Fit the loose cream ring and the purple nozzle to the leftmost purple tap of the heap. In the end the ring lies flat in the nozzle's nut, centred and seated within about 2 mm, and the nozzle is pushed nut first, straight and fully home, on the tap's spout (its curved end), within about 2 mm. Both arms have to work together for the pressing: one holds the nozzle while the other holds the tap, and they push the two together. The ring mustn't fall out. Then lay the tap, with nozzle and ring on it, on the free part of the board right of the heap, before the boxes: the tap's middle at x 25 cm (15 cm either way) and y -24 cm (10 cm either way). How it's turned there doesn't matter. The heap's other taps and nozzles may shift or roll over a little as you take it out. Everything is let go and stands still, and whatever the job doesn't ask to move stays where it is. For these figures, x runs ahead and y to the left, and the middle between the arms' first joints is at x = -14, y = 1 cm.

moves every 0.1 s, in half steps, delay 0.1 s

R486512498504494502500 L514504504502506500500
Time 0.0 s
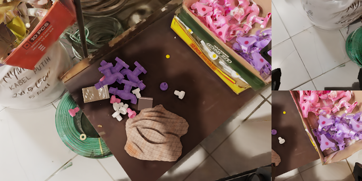C573 R576613308489588547596497528090 L405615264488589545597501525090

R474522497507486505500 L527506507504510499500
R452540496513476510487 L549510512506518499490
R434542498520466517487 L566506516512524500490
R437528504522468515493 L559498515514522500494
R432526510524466517490 L558498517516520498492
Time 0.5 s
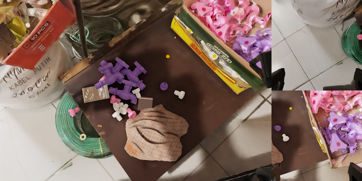C573 R568624305479586547592501540075 L414618265494588547599500512079

R426526515528464520490 L561500524517522496493
R434526510524468517495 L558502521515520496500
R430524509526466519490 L562502522515522496493
R426522513530464520490 L563502524517522496493
R434520510526466517495 L558500521517520496500
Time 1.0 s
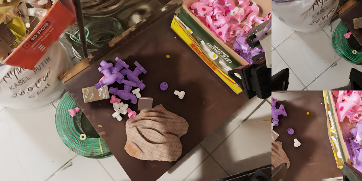C573 R557634305462579549583504556059 L426622268503586551600499496067

R431522507526464519490 L560502522517520494492
R426522509530462520490 L563502524517520494492
R433518506528466520495 L558502521515520494500
R431520505528466520491 L558502521517520494493
R428520511530466520491 L558504523517520494493
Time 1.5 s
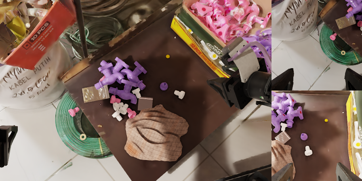C573 R548643304449572548572505569045 L436625270510584554599499483056

R429524507528466520495 L558504521517520494500
R430534509526468519492 L561504524517520494492
R433538516526470519492 L558504523517518494492
R432546516526470519500 L561504524517520494500
R448522514522476515500 L544496520515514494500
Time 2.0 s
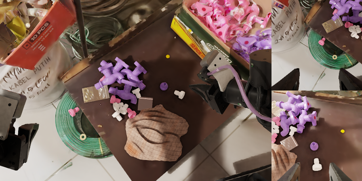C573 R537658304435564542558505581033 L448631273520581556595499468046

R455520519522482515500 L544498520515514494493
R459526523523486513500 L548502520515516492493
R459550519517486510500 L558510519515520494500
R468538512513488510500 L546502518513516494500
R471520519517492510500 L540498519513514494494
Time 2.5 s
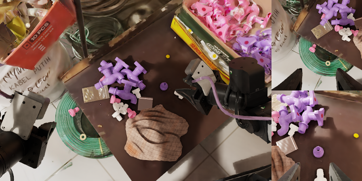C573 R532670306432561541554504584033 L456634275526578557591500459038

R473508521519492510500 L536498521511512493494
R474516515515492510500 L538504517509514495500
R479520509509494507500 L534504514509512495500
R481512508509494507500 L531502512509512495500
R483506506509494507500 L525498511509510495500
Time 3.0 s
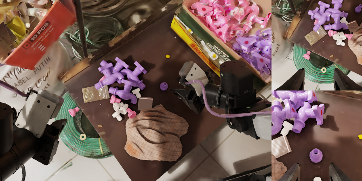C573 R530675309430558542553502585033 L460636276530576558589500455033

R485506504507496507500 L523496511506510497500
R486508500505496505500 L523498509506510497500
R486510500505496505500 L523500507504510497500
R488510500503496504500 L523500507506510497500
R490508501 L521498507504508497500
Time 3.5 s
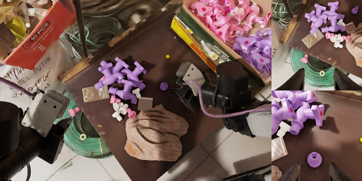C573 R528678310429556543552500585033 L463636277532575558588500452033

R492502499 L517498506504508497500
R492498497503496504500 L513496506504506497500
R492498497 L511494505504504497500
R493500495 L510496503502504496500
R493500493 L510496503502504496500
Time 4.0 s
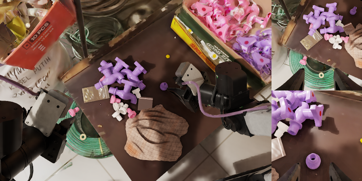C573 R528678311429555544552499585033 L464636278533574559587500451033

R495500493 L508496503
R495500493 L506498503
R497500496 L504500501
R496500498
hold
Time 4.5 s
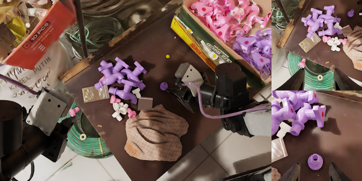C573 R527678310428554542551500586033 L465636278535573559586499449033

hold
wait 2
R498506502 L499514496493500505500
R495512505 L497530494489500509500
R491522511 L494558487476500517500
R486524516 L488580480467498524500
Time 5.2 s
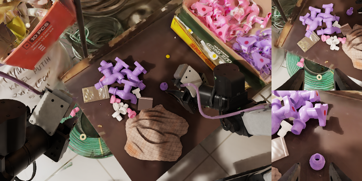C573 R527682309428556540550502587033 L466641278534577554585499448033

R481518522 L485594476458498529500
R476506529506504503500 L481594473458498531500
R478494533510504503500 L479588475460498531500
R484492532510506501500 L479582477464498532500
R493492527508506501500 L482552486475496523500
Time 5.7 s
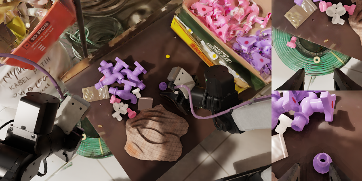C573 R523686309427556539548503588033 L465660273521593531585498447033

R497492526506506501500 L483552490477496521500
R499492524506506499500 L485556492479496520500
R499492522506506499500 L487564492477496519500
R499492520506506499500 L489544495484496516500
R499492520504506499495 L490534503493496511500
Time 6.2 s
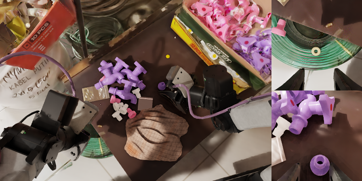C573 R523685311427555540549501587032 L464673271512598516584499446033

R500494516504506501495 L493528509499496508500
R501496510502504500490 L495534509499496506500
R502500502500502500490 L492538503497496506500
R502502500500500500490 L492534499497496506500
R500500500500500500490 L492526501497496506500
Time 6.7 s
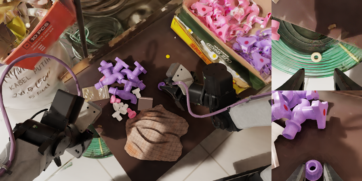C573 R523685313428555543551500586015 L465679272511598516584499446033

R500500500500500500492 L492522501497496506500
R500500500500500500494 L492522499497496506500
R500500500500500500494 L490522497497496506500
R500500500500500500495 L490524497497496506500
R500500500500500500505 L488518497497494508500
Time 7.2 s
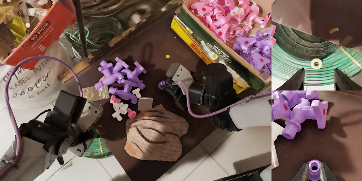C573 R523685313428555543551500586012 L465682274511598517584500446033

L489512495495494507500
L489508495495494505500
L489506493495494505500
L489506493495496505500
L487506492495494505500
L489506493495496505500
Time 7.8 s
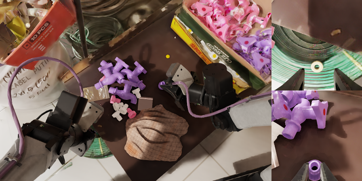C573 R523685313428555543551500586012 L465683274510598517585500447033

L491504493495496505500
L493502493
L495500495
hold
hold
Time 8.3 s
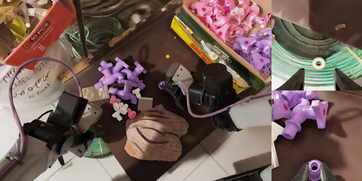C573 R523685313428555543551500586012 L464684273508599515585501448033

L502496502
L503496504
L503496504
L503496504
L501496504
L501498504
L502498502
hold
L500508500498500500500
L498520500494500501500
L498530500490500503500
L498536498489500505500
L498532498489500505500
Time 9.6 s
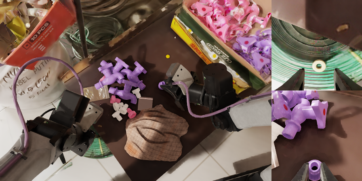C573 R523685313428555543551500586012 L464687273506599511585501448033

L498526498492500503500
L500518500
L500514500
L500510500
L500508500
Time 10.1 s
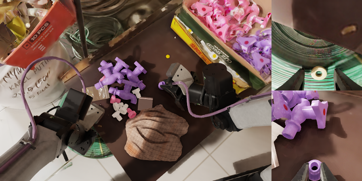C573 R523685313428555543551500586012 L464690273505600508585500448033

L500506500498500500495
L498506500498500500495
L498506500498500500495
L500504498500500500495
L500502498500502500495
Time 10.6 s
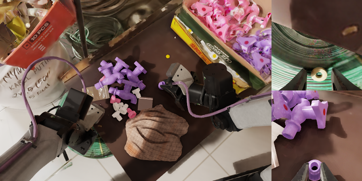C573 R523685313428555543551500586012 L464691273505600507585500448025

L500502498500500500495
L498504498500500500495
L500502498500500500495
L498502498498500500495
L499502496498500500495
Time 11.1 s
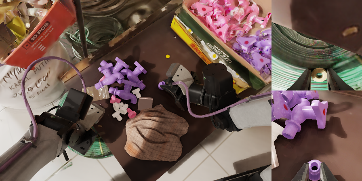C573 R523685313428555543551500586012 L464691273505600508585500448017

L499502496498500500495
L501502496498502500495
L501502496498502500495
L501502496498500500508
L501496496500500500500
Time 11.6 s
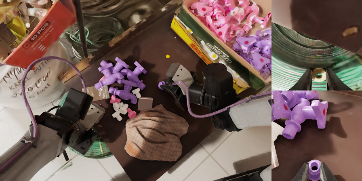C573 R523685313428555543551500586012 L464691273505600508585500448016

L501488496504500499500
L500474498508500497500
L500458498513500496500
L500460502513500496500
L503464508511500495500
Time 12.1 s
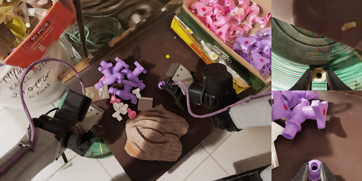C573 R523685313428555543551500586012 L464688273506599511585501448016

L501478506506500497500
L502484502
L502484502
L502484502
L502484502
L502488500
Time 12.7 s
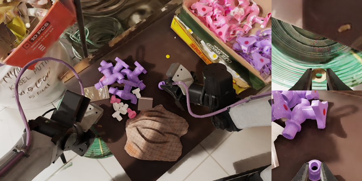C573 R523685313428555543551500586012 L464686273507599513585501448016

L500494498
hold
hold
hold
hold
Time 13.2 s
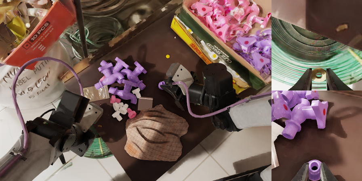C573 R523685313428555543551500586012 L464686273507599513585501448016

hold
R496478499494500501500 L500490502504500499500
R492454499489502505500 L500482502508500499500
R486424496474504511500 L502464502513500496500
R481402492464506516500 L501452506517500494500
R482420484451508518500 L499444506521500493500
R485448474441508517500 L501444504521500493500
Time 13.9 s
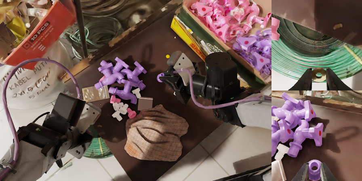C573 R519668316425552541555513583012 L464677273511597523585503448016

R490480468433506516500 L503446506519502492500
R492486471432508516500 L505446511519502492500
R491474479435508518500 L508446513517504492500
R492468483439510519500 L510444513517508490500
R496466485439510519500 L516444518515512490500
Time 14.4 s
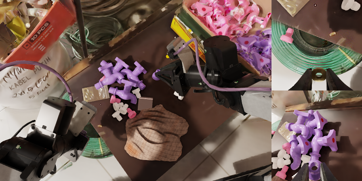C573 R516663314422556527556545569012 L465666273517593534585504447016

R496466483439510519500 L519442527516514488500
R496464483437510518500 L522438535516514486500
R496464483437510518500 L525434539516516486500
R498464484435510516500 L527434540516518486500
R500462482435510516500 L529436538514520486500
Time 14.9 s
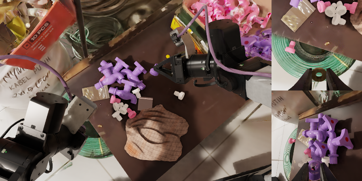C573 R515656315418555517555568548012 L468658277526589538580502441016

R501460480436510514500 L529440538512520485500
R501458478436510514500 L529444538512520485500
R501458478436510514500 L531450538510520485500
R503458478436510514500 L531456538508522487500
R503462478436510514500 L531458538508522487500
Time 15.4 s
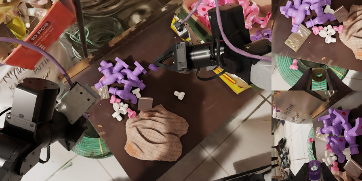C573 R514647314415552505552584515012 L473646283538583540573499431016

R503462478436510514500 L531456538508522487500
R501466478434510514500 L532456536508522487500
R501466478436510512500 L533456539508522485500
R501470480436510512500 L533456539508522485500
R503472480436510512500 L531456538508522485500
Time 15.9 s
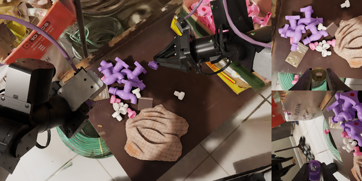C573 R513641313412547495547587482012 L478638288549578538564497423016

R502474484436510512500 L532454536508522485500
R502476484436508512500 L532454536508522485500
R500474486436508512500 L532456536508524485500
R500474486436508512500 L532458536508524485500
R502472486436508512500 L532458534508522485500
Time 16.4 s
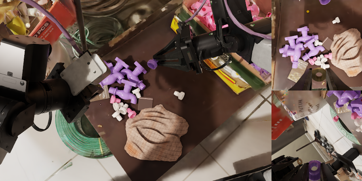C573 R512639312409540488541578453012 L483630293559573535555496417016

R502472488436508512500 L532458534508522485500
R503470490438506510500 L534458535508522485500
R503470490436506510500 L534460537508522485500
R505468493436506510500 L534464535508522485500
R505468491436506510500 L536466535508522485500
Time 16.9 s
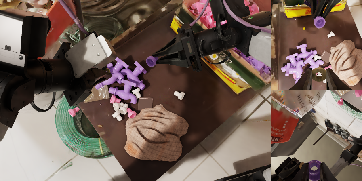C573 R512636312407531481535557425012 L489621299569566531544496410016

R505468493434506510500 L540468535508522485500
R505468493434504510500 L544472538508522485500
R507466495434504510500 L550482537508522485500
R506466497436504510500 L554492535506520485500
R507470495449502508500 L543498526505516489500
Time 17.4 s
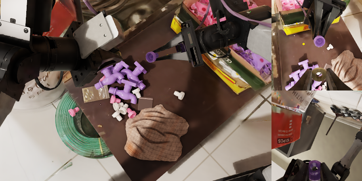C573 R512633312405522476530530409012 L495617306576559526535497406016

R507472495455502508500 L544502522505514491500
R506474497459500507500 L540502521507510491500
R509476495461500507500 L539502525507508491500
R508478497465500508500 L537504527507508491500
R509480493471500506500 L531502526507506491500
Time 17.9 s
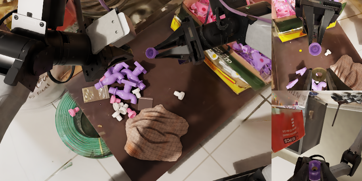C573 R511631313405517474529515405012 L499618307578558523530496405016

R509480495473500507500 L529500526507506491500
R509480495475500507500 L529498526507504491500
R508480497473502507500 L531500526507504491500
R508480497473502507500 L533502526507504493500
R508480497477500507500 L527500524507504493500
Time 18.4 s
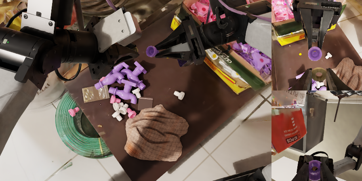C573 R511630314405514473527505404012 L503619308580556522529497404016

R509484493481500508500 L521500523505504493500
R509486491485500508500 L516498520505502493500
R509488493487500506500 L516498520505502495500
R511488491489498507500 L514498520505502495500
R511486489491498507500 L514498518505502495500
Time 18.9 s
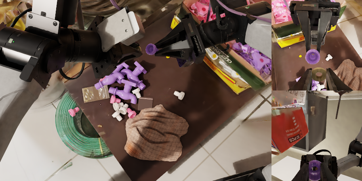C573 R511630314404512473527501404012 L503619309580555523528498404016

R509488491493498505500 L512498514503502494500
R505492495 L509498509
R500494498 L505496505
L504496502
hold
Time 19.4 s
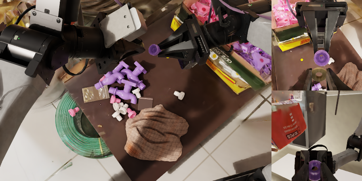C573 R513628312404509472528499404012 L505619311582553523528499404016

R500502502
hold
hold
hold
hold
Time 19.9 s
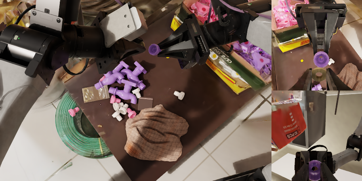C573 R513628312404509472528499404012 L505618311582553523528499404016

hold
L508504499501500496500
L518504500503498492500
L524510499503498490500
L524508499503498490500
L518494500507498489500
L516484502509496489500
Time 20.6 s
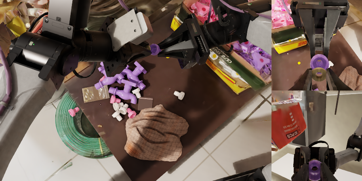C573 R513628312404509472528499404012 L509623311584550523528497404016

L508482499507498491500
L508482497507498495500
R496500498 L509486493506500497500
L507488493
L505492491
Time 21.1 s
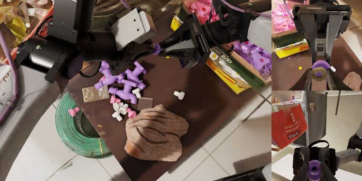C573 R513628313404509473527499404012 L511623313585547524529498404016

L501494490
L499494492
L497492494
L497492492
L497494492
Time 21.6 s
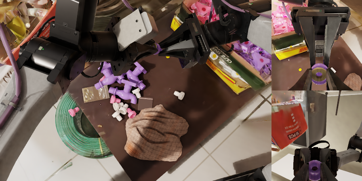C573 R513628313404509473527499404012 L512623313585546524528498404016

L497492494
L497492496
L498492498
L498494498
L498496500
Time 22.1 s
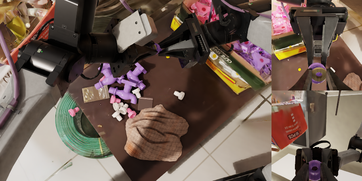C573 R513628313404509473527499404012 L512622311585546524528499404016

hold
L496500501
L498502502
hold
hold
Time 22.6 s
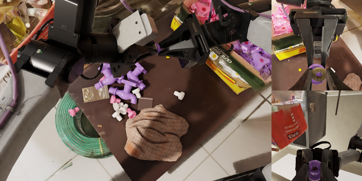C573 R513628313404509473527499404012 L512622311585546525529499404016

L498500504
L497500508
L497500508
L499498506
L501498506
L503496506
L503496506
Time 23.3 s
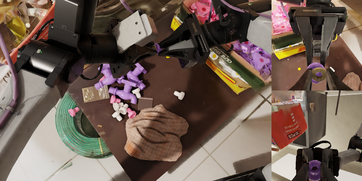C573 R513628313404509473527499404012 L512622311585547525529498404016

L501496506
L501498506
L501504504
L502508502
L502510502
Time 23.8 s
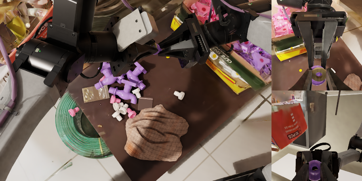C573 R513628313404509473527499404012 L512621312585546525529500404016

L502510502
L502510502
L502510502
L502508500
hold
hold
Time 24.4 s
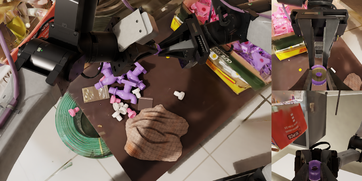C573 R513628313404509473527499404012 L512622312585546525529499404016

hold
L500498500500500500514
L500498500500500500514
L500498500500500500508
hold
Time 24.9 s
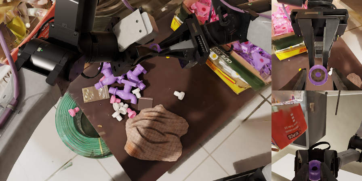C573 R513628313404509473527499404012 L512622312585546525529499404029

hold
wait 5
L483486494500500500505
L465472490500500500505
L437484488501496508517
L417494489504490515514
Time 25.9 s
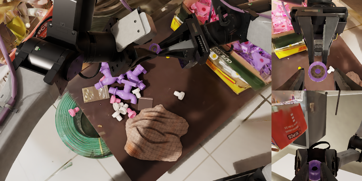C573 R513628313404509473527499404012 L507623312584549525530497405044

L413498485506488519507
L421520484507486525512
L429544489506484531512
L432564495504482535506
L431572501505480537511
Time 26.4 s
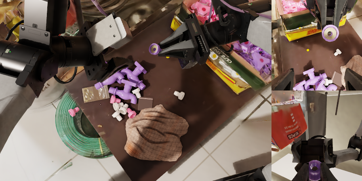C573 R513628313404509473527499404012 L495629311575559530536502407059

L429570505507478537511
L429564507510478535506
L446530509513484526500
L452530514515484524508
L455538519515484522508
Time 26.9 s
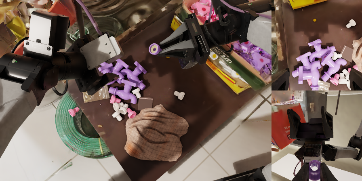C573 R513628313404509473527499404012 L485645311559573536544509410075

L452558516513484526505
L460542515512486520500
L471546521512490516500
L481552524513492512500
L485562520509492509500
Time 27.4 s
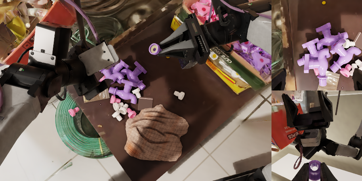C573 R513628313404509473527499404012 L481655313550576541547516413077

L488568519505492509500
L490550515505494507500
L494538513505494505500
L497530512506496503500
L497532510504496502500
